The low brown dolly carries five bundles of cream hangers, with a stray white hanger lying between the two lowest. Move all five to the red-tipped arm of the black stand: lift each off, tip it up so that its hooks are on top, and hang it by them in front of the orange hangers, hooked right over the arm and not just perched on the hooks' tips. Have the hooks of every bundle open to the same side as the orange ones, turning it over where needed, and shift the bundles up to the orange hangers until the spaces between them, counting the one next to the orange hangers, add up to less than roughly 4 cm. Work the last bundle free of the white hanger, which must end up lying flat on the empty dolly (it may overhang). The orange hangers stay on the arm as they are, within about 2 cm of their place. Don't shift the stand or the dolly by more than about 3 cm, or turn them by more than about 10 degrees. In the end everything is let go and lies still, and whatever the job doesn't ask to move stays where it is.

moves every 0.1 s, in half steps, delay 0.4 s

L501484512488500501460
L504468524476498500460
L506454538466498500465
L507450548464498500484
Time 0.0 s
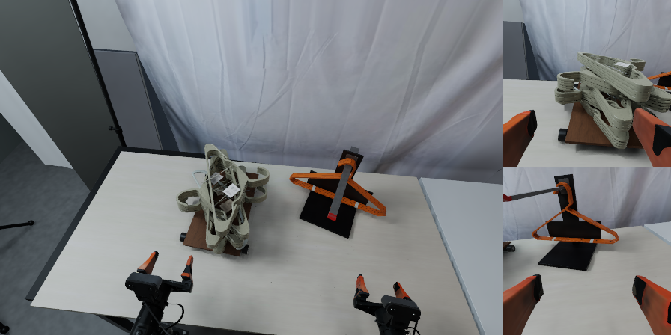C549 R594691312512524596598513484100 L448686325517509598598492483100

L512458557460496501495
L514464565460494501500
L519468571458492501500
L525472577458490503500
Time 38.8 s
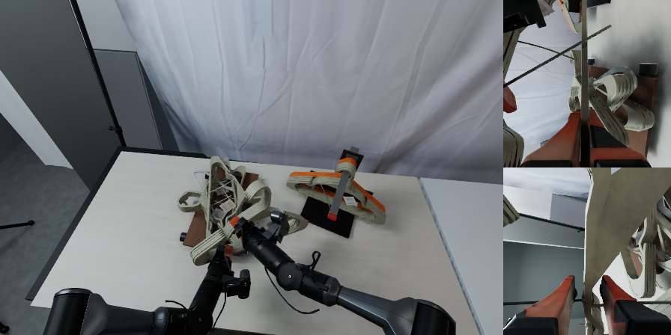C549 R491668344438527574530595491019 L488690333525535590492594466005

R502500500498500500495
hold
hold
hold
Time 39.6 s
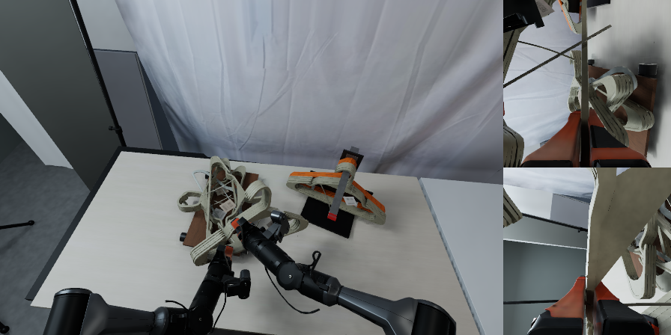C549 R492668344438527574531595492006 L488690332526535590492594466005

R498494500 L500508498498502502515
R498494500 L500508498
R500494500 L500508498
R500494500 L500508498
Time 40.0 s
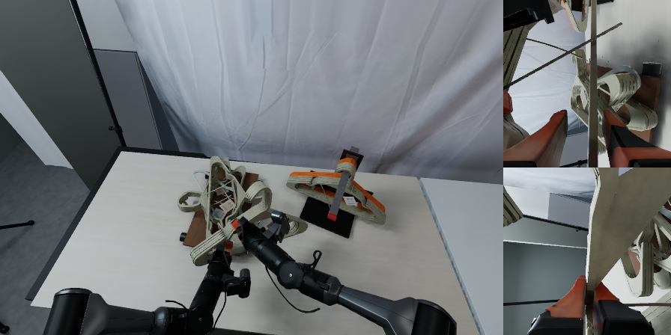C549 R492669344438528573530595489006 L488689333525534591493594467046

R498494500 L500508498
R498496500 L502508496
L502504494
L514496469498504500500
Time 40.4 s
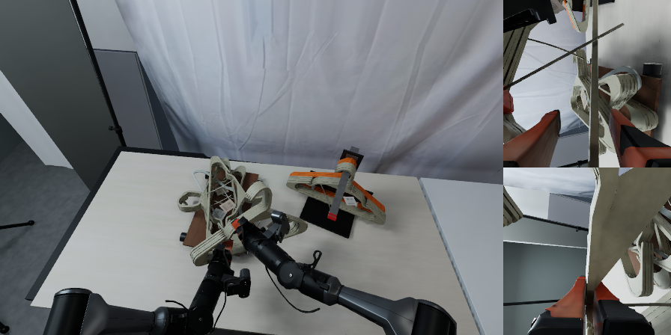C549 R492669344438528573530595489006 L488689333525534591493594467050

L529490446498508498500
L523486452
R523502519502506498495 L516482461493502488500
R548506537502510496495 L510482463485502483500
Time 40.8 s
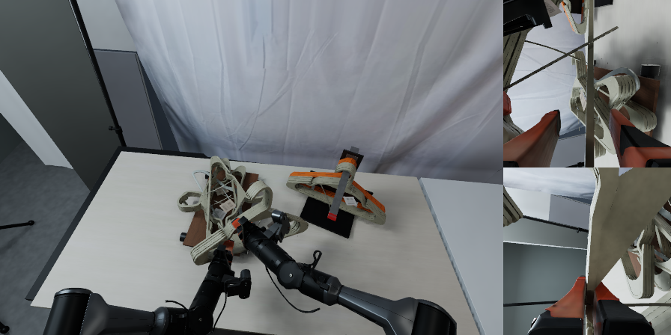C549 R492668344438528574530595490006 L490690331527535590491594466050

R544506531502508496495 L506486474487500487500
R558516526502514496495 L499478482483494483500
R567522516502518496495 L491470489479490477500
R563520512502518496495 L491470491481490479500
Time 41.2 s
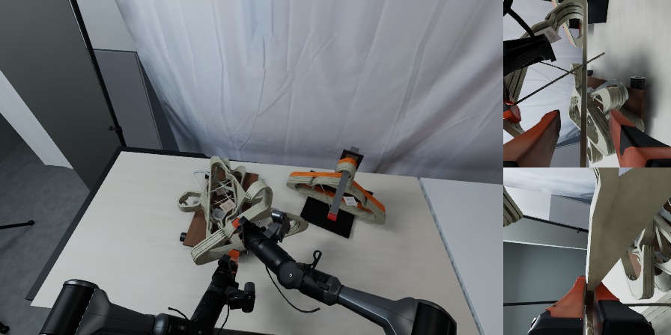C549 R494669346440528575532594491006 L494688323533537587494593463050

R568524502504522496495 L484468499479486477500
R571528487508526497495 L476466506476480475500
R555520486506520500495 L480472507481482481500
R552522475506522500495 L477476512481480481500
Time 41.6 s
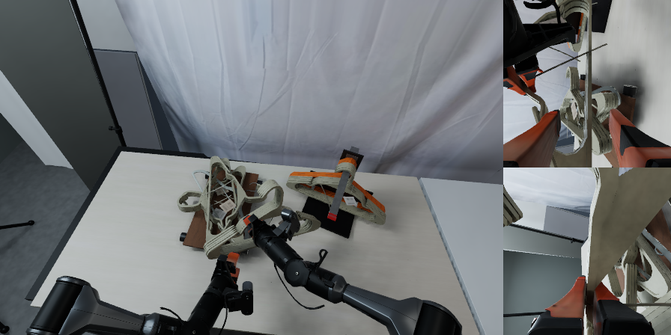C549 R503673349447530579536593489006 L493684320535542584505589454050

R554524464506524500495 L471478516479474479500
R565526454510528497495 L467480524474468476500
R573524451510530495495 L468484528472466476500
R579520455510532493495 L472490532474466476500
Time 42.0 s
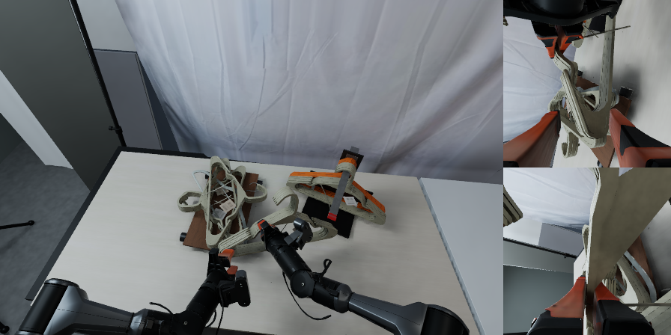C549 R512677348456528586538592490006 L491680321533546582517583446050

R584518461510532493495 L478494531474468476500
R586522470505534492495 L484500533476468475500
R587524478503534492495 L488504535476466475500
R580528493497534492495 L492508539476466475500
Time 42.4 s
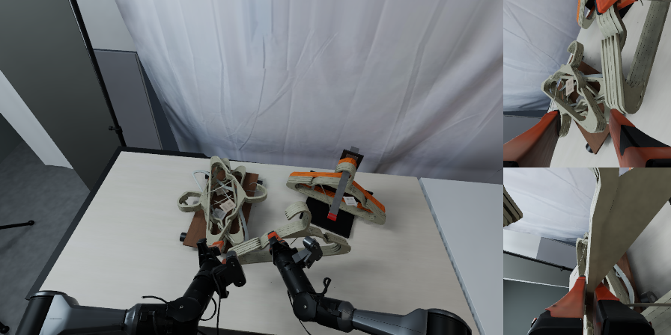C549 R522681339471523593539591490006 L483677327521555581540571442050

R574534505494532492495 L493510541476466475500
R561536516490524493495 L495510542476464475500
R550538525490518493495 L495512542478464475500
R535532520492512493495 L495514544478464475500
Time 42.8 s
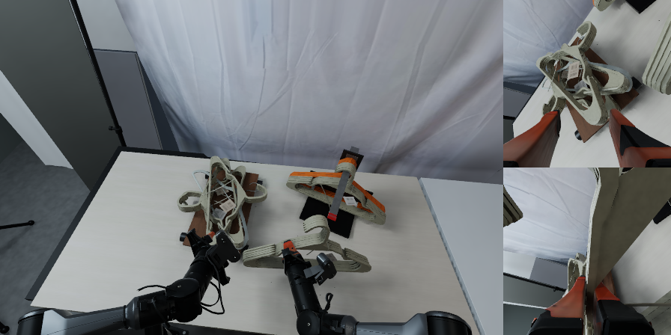C549 R534683335488520597540590486006 L479677333512562578561557445050

R521528509492506495495 L493514547478464475500
R510522501494502494495 L493514549478464473500
R510520499496502494495 L493514551480464475500
R510518499496502494495 L493516551480466475500
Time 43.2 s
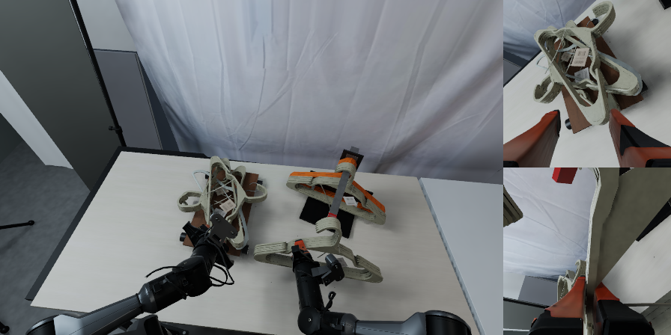C549 R542686338499523597539589479006 L475680341503571571578543454050

R510518499496502494495 L491518551480466475500
R510514499 L491520553478466473500
R506510500 L491522553478466473500
R504506500 L491524549480468475500
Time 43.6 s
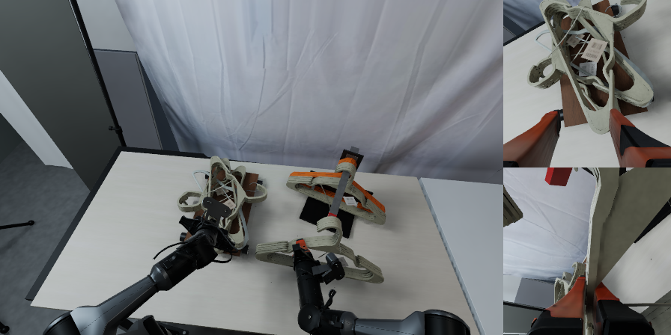C549 R542687338500524597540589478006 L472683349497579562591528470050

L493524541481472479500
L494520532483478483500
L496518524485482487500
L497516520487486489500
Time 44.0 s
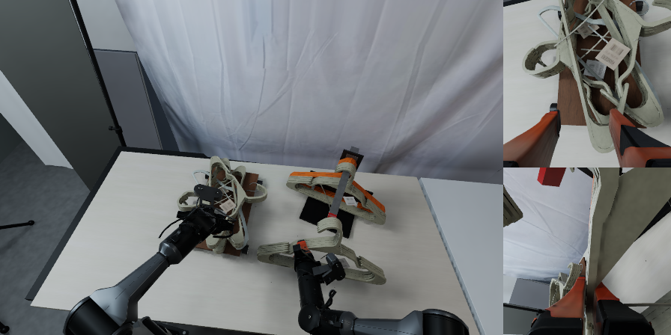C549 R543688338501526597541588476006 L469687357496586551598513487050

L499514516489490491500
L501512516491492491500
L501510514493492490500
L501510514493492490500
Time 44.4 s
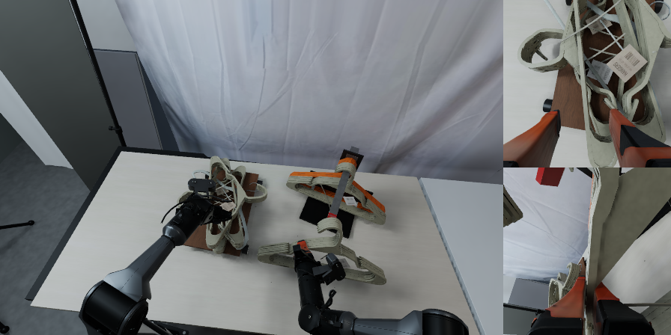C549 R543689338501526597541588476006 L467690361496590544600505498050

L501510514494492492500
L505506510494496494500
L506502506
L506500504
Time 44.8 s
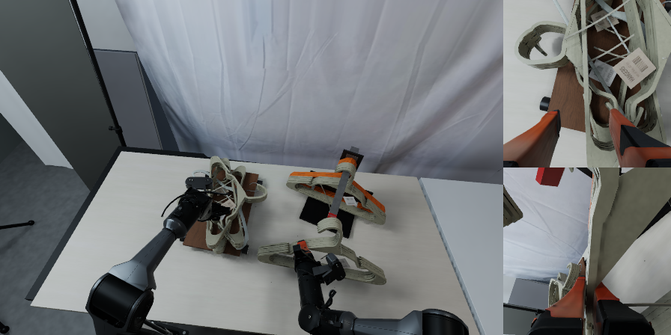C549 R543689338501526597541588476006 L465692363497592539600501504050

L506500504
L506500504
L504500504
hold
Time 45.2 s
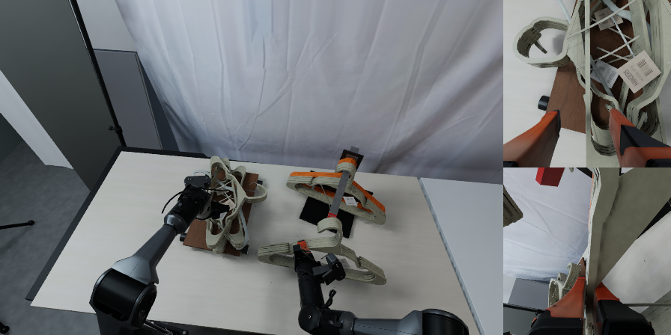C549 R543689338501526597541588476006 L465693364498593537600500506050

hold
hold
hold
R506502530508510497495
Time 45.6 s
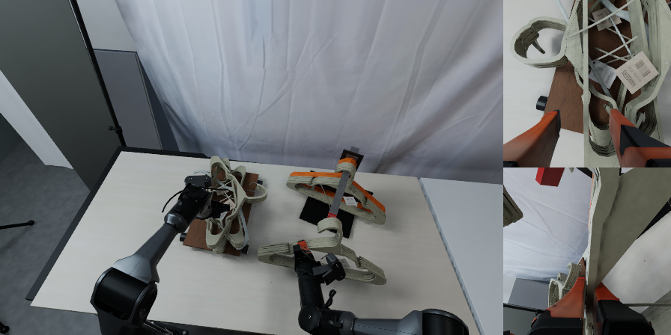C549 R543689338501526597541588476006 L466693365499593536600499506050

R514504557514518495495
R521498577518520497495
R523486585518518499495
R521480575516514501495
R521492573516508501495
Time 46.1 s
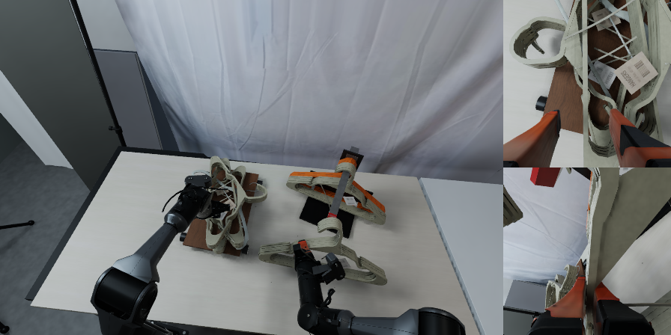C549 R545691342507525597543587474006 L466693365499593536600499506050

R521504575516504501495
R518506567514500501495
R516502569514498503495 L500518506
R517500575514496503495 L501536514
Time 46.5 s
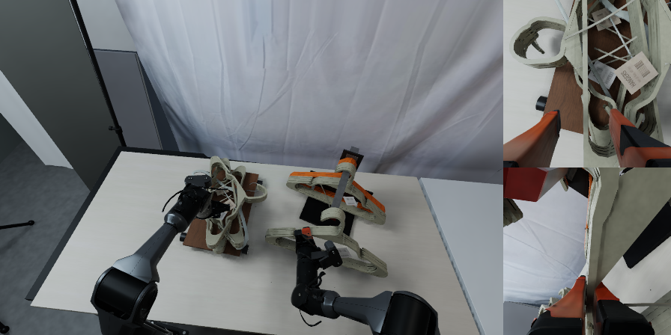C549 R550692354517519597543587475006 L466693365499593536600499506050

R519500583516496503495 L501552520
R512496561512496503495 L501546514
R512490557512502503495 L499538510
R518484561510508503495 L499532510
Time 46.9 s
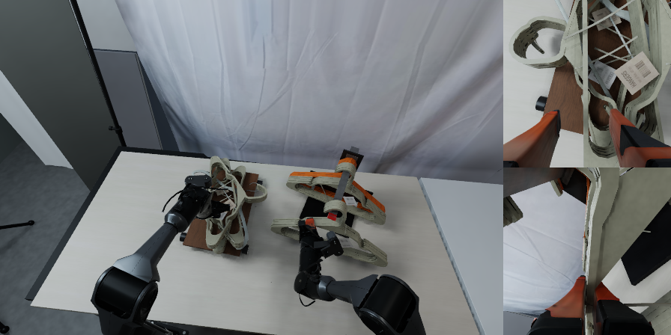C549 R556697365518515597544587479006 L466695366499593536600499506050

R527482570512512503495 L499534512
R531480572512512503495 L499538510500500498500
R533482574510512501495 L499532508
R531482572508512501495 L498526506
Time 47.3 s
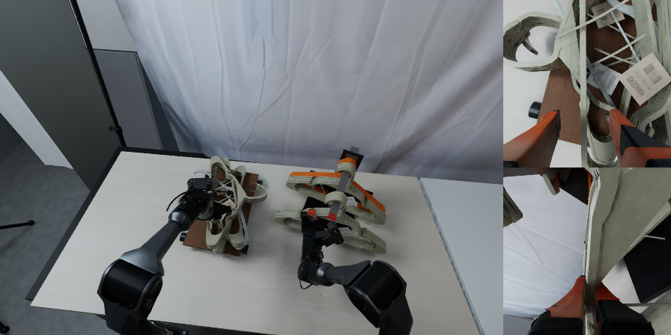C549 R559699375518511598545588482006 L466701368499593536600499506050

R528482564508510501495 L500520504
R524482555506508502495 L500518502
R519482545506508502495 L500516500
R512484531506504502495 L500512498
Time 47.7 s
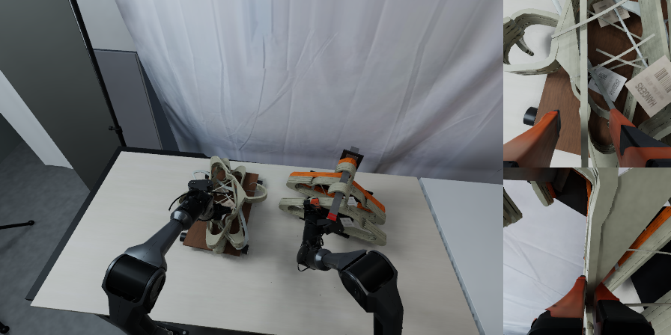C549 R564698387526508596543588481006 L466706370500593536600498506050

R510484525506502502495 L500510498
R510482523506502502495 L500508498
R510482525506502504495 L500508498
R510482523506502504495 L500508498
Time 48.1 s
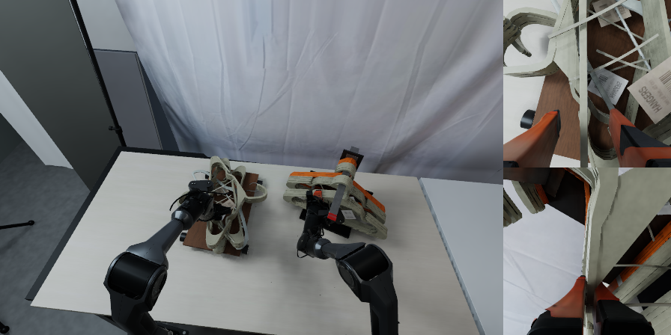C549 R568699394529507595543588480006 L466707370500593536600498506050

R507482522504500504495 L500506498
R507486522
R505488522
R503488516506500504495
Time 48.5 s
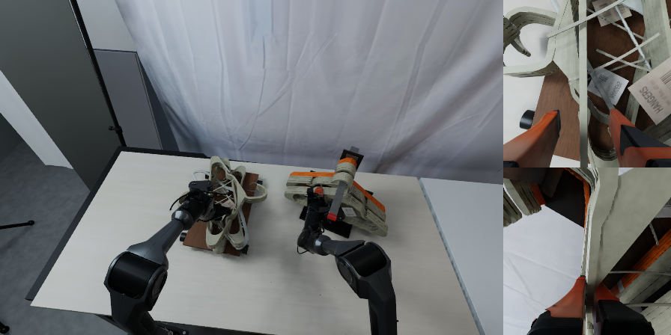C549 R569699397530506595544588481006 L466708370500593536600498506050

R501488510504500504495
R501488508
R500488506
R498488506
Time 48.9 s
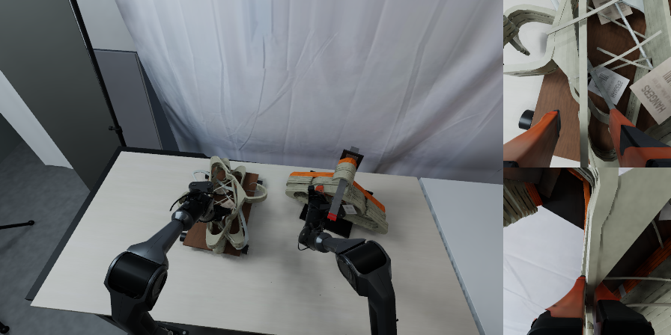C549 R570699400530506595544588481006 L466708370500593536600498506050

R498488506
R498490506
R498490504
R500492502
R500492502
R500492502
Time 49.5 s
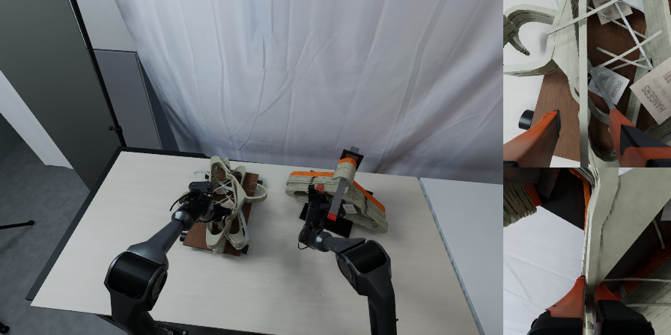C549 R570699400530506595543588481006 L466708370500593536600498506050

R500494500
R502494500
R502494500
R502496500
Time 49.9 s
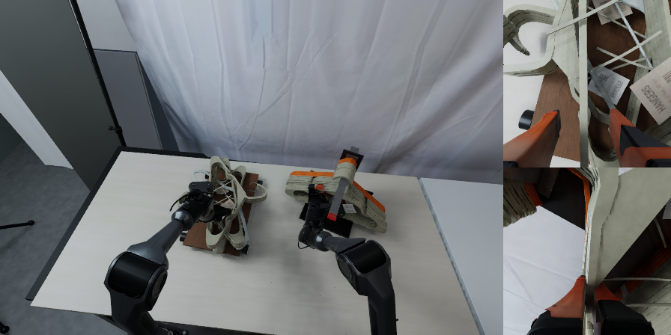C549 R570699400530506595542589481006 L466708370500593536600498506050

R502496500
R502496500
R502496500
R500496500
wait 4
R500496500502500500539 L500500500500500500460
R500498500502500500539 L500500500500500500460
R495504488500500500528 L500488500500500500465
R486522475494498500509 L500476500500500500484
R477530447492498503500 L500456498
R471536426490498503500 L500436500
R474534434490498505500 L500438502
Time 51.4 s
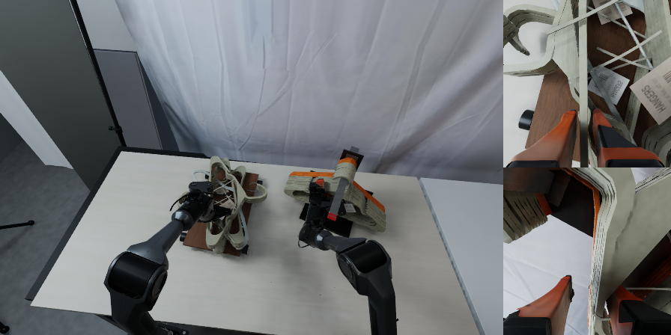C549 R571695401531501595543589485043 L466708370500593536600498506005

R457538451491498511500 L509422515513498491497
R437544462491498517500 L516408529523498486497
R438546470491498519500 L518406535525498484497
R426534477493498520500 L525412545529500480497
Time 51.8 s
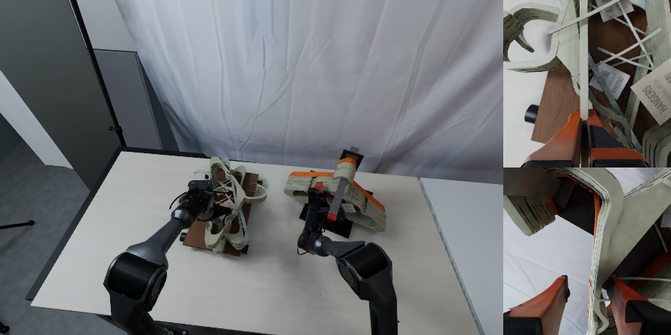C549 R567695393530501595544588485044 L465704368498595532600500506004

R421524485495498522500 L529422550531500478497
R421520489496500524500 L534426554533500478497
R425504489496500524500 L538426562536500474497
R427492487498500524500 L540424566538500472497
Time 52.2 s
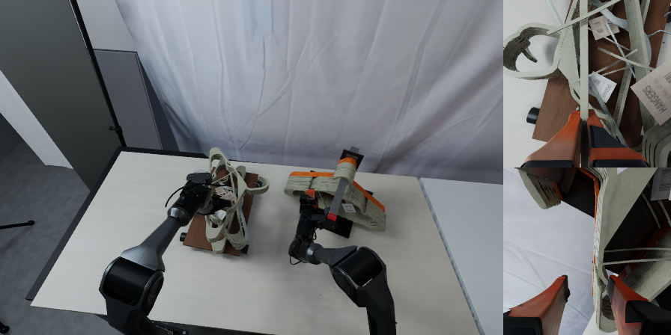C549 R559696389529502596539591486044 L467696371503592538600494507004

R437490486495500520500 L538430564536500474497
R445478483497498522500 L542430563538500473497
R451464483498498524500 L544432563539502475497
R457456483500498524500 L542436559537502476497
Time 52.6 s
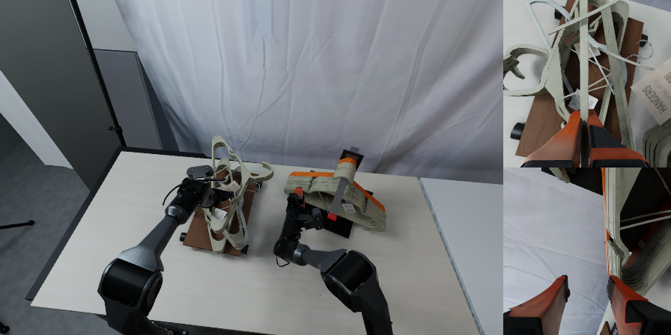C549 R546692388529502596525596490044 L472690378514586549598481506004

R463450482500498524500 L546436555537502476497
R467446480500496524500 L549436553539502475497
R469446480500496524500 L549436551537502478497
R477444479502494526500 L555440547537502478497
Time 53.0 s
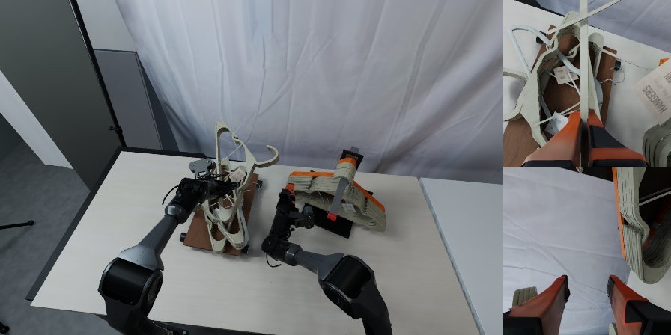C549 R538683386530502595513599494044 L478685386524576561595469502004

R483442479502494526500 L559442542539502479497
R485442479500494526500 L559442540539502479497
R491442479500492528500 L562444536541500481497
R497442480502492530500 L564446534543498481497
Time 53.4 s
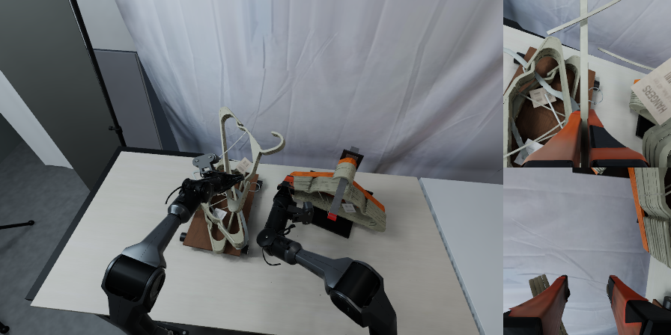C549 R536670384532501595501600499044 L485680393532563570591458497004

R497452482502490528500 L560450530541498481497
R503454482502490532500 L564454524543496483497
R507452484504490534500 L569456520549496485497
R503468490502490530500 L555458515541494489497
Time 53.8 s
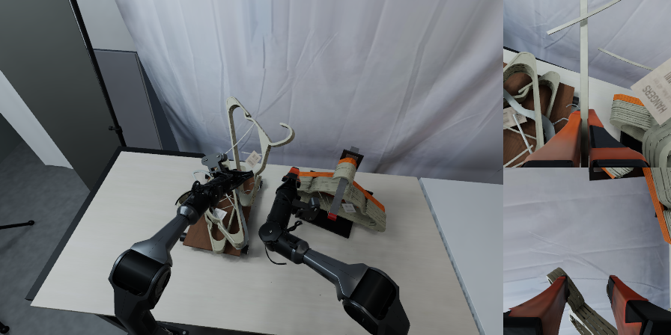C549 R538656381533500595486599504044 L495678398538548579586451489004

R508472494504492532500 L559462508545492489497
R514472497506492536500 L568466502550490491497
R504486500504490528500 L548464501542490491497
R504486504506492532500 L550468495542492495497
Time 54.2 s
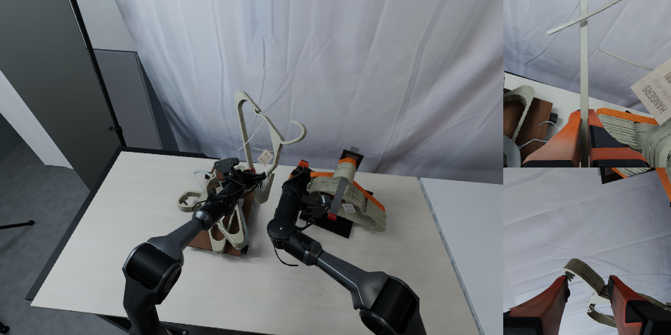C549 R542644377532500595471595510044 L506678400540531586583448480004

R505488510508492536500 L556470492548490499497
R505492516509492542500 L564470492552490503497
R501496518509492540500 L567466488550492505497
R495504518506492534500 L557456488544494503497
